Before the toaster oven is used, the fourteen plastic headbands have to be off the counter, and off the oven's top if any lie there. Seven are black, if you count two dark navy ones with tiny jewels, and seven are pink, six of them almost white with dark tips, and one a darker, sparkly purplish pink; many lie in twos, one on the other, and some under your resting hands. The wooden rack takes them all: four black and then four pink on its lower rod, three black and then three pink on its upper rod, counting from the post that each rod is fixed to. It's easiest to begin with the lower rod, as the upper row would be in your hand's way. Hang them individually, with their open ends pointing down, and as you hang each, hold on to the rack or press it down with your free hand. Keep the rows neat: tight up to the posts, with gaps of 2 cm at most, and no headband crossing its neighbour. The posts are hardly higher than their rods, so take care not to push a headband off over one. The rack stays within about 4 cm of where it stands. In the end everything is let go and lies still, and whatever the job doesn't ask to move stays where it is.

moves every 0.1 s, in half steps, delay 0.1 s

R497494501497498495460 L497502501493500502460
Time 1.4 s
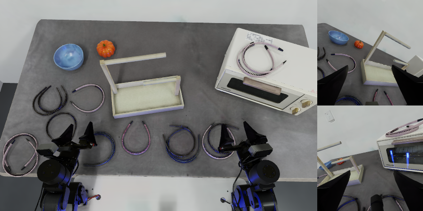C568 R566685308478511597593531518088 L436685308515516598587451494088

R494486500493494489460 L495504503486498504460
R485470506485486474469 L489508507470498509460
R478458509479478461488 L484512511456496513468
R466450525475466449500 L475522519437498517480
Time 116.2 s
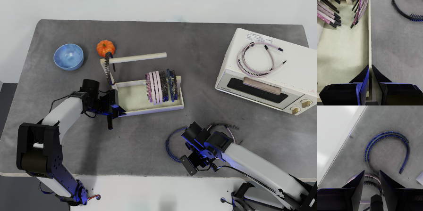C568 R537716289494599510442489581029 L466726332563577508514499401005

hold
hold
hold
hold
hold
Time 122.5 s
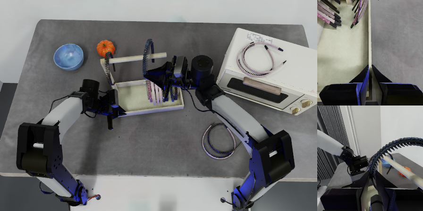C568 R488666344402510518520513597011 L466726332564577508514499401005

R421536484486482510490
R429534506488480504490
R435532523489476501490
R444534534492476499490
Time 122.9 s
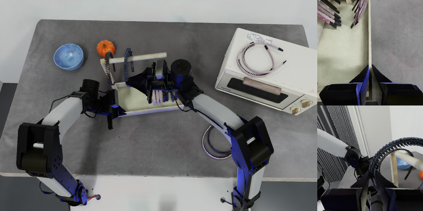C568 R473672342400506505506523597011 L466726332564577508514499401005

R449544532491476497490
R460540518492484497490
R470532507496490499490
R483518501
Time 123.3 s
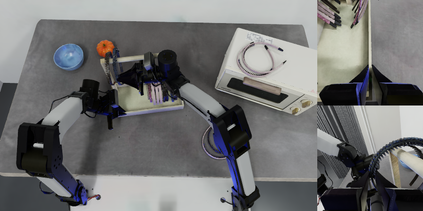C568 R464678347401507492494529596011 L466726332564577508514499401005

R493510502
R499508504
R501508504
R501510504
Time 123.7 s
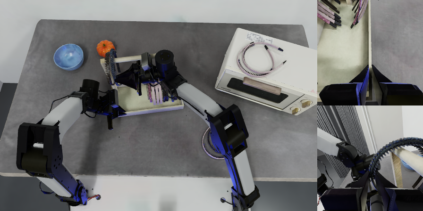C568 R462678347401507490493529595011 L466726332564577508514499401005

R501510504
R501506504
hold
hold
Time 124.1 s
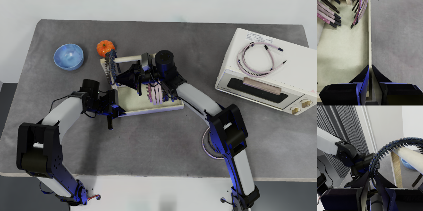C568 R462680347401507490493529595011 L466726332564577508514499401005

hold
hold
R500500500500500500514
R500500500500500500511
R500500500500500500508
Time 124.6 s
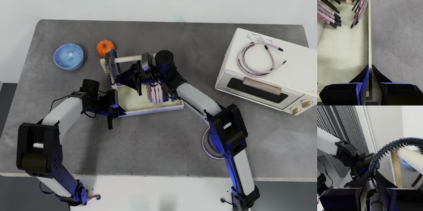C568 R462680347401507490493529595012 L466726332564577508514499401005

hold
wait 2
R508500501
R518500502
R532500504
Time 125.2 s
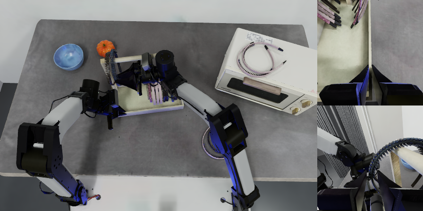C568 R463680347401507490493529595021 L466726332564577508514499401005

R539494504
R544486500494504498500
R546484496487506496500
R544478489469512492500
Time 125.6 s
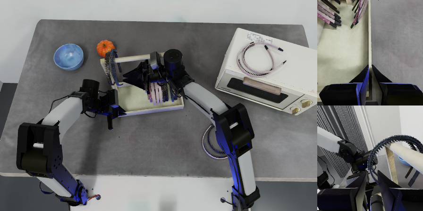C568 R471679348401508492495531595021 L466726332564577508514499401005

R541478484453518489500
R537480479437526485494
R537484477430530483494
R539492473425534484500
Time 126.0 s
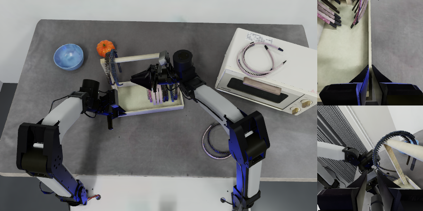C568 R477675345401512499505553585019 L466726332564577508514499401005

R540498469425536484500
R542504468425538485500
R544510464427540486500
R549518460427542486500
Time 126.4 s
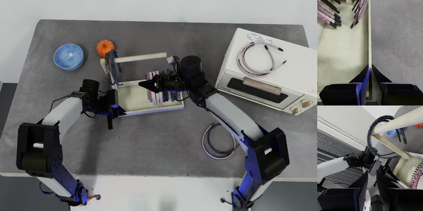C568 R486674339405527513530585544016 L466726332564577508514499401005

R552520458429544487500
R557526456430546487500
R559530454432548488500
R563536451434550489500
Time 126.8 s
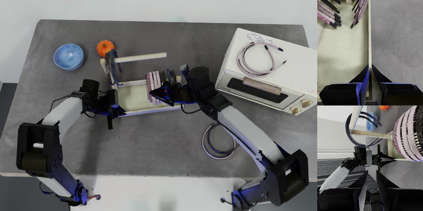C568 R495677332411541522542591501016 L466726332564577508514499401005

R565540450435552487500
R570544449437556487500
R574548449439558486500
R577550448444560485500
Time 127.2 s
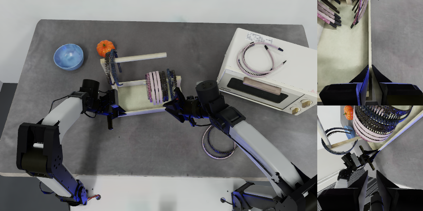C568 R508684321425559529540576448016 L466726332564577508514499401005

R579552446446562486500
R584552446448566485500
R585552446449568483500 L498504499
R587550447453570482500
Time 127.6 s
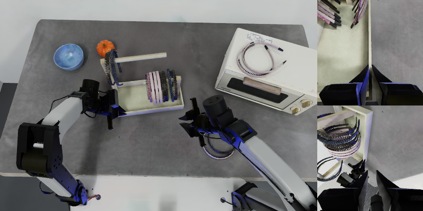C568 R522693311443576532519550415016 L466726332564577508514499401005

R589550448456570481500 L498504499
R590544450459572478500
R590540452461574477500
R592536453467576472500
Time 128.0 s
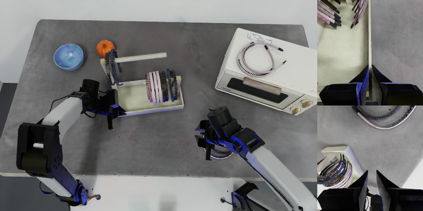C568 R535700304462588530489528405016 L466726332564577508514499401005

R594530451472576472500
R590528458478570472500
R584528463484564473500
R563538477490546480500
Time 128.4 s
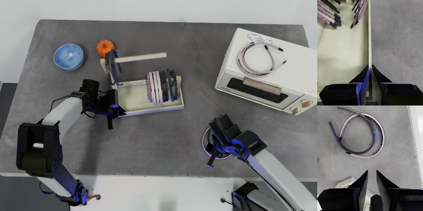C568 R550705296489596524451516414016 L466726332564577508514499401005

R544546487494530485500
R524542497499514491500
R514534503500506494500
R508518501
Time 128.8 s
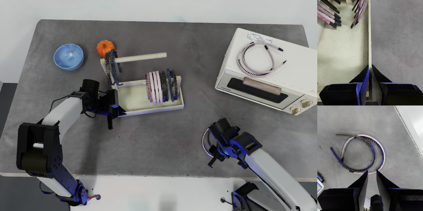C568 R558713294503598520436517425016 L466726332564577508514499401005

R509506497
R510500495
R511500493
R510500495
R510500495
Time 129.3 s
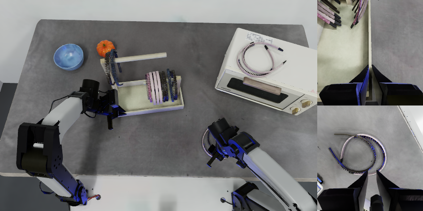C568 R558715295503598520435517426016 L466726332564577508514499401005

R508500494
R504500495
R503502497
hold
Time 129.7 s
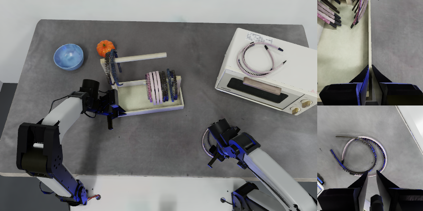C568 R559715294505598520435518426016 L466726332564577508514499401005

hold
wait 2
R499508497
R496518494
R495542496503500499500
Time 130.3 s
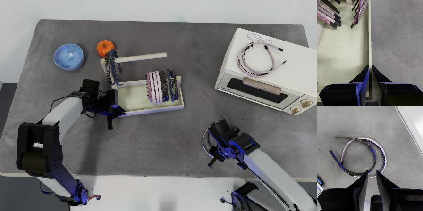C568 R559717293505598520435518426016 L466726332564577508514499401005

R494560498504498499500
R496560505
R496552513
R497534516
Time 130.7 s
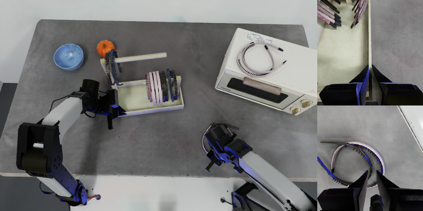C568 R559726292506598520436519425016 L466726332564577508514499401005

R498522512 L498504499
R497510508502498501484 L498504499
R499504504502498501484
R499500502502500501495
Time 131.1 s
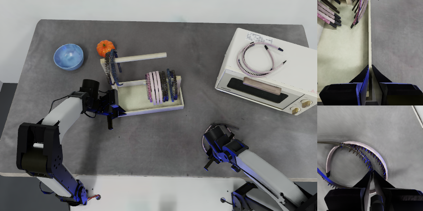C568 R559731294506598521435520426004 L466726332564577508514499401005

L498504499
hold
hold
R500492500
R500484500
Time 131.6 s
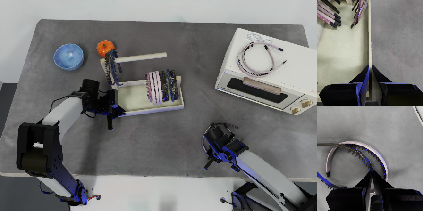C568 R559731294505597522435520426002 L466726332564577508514499401005

R500462500 L498504499
R500446500 L498504499
R501438498
R502438494
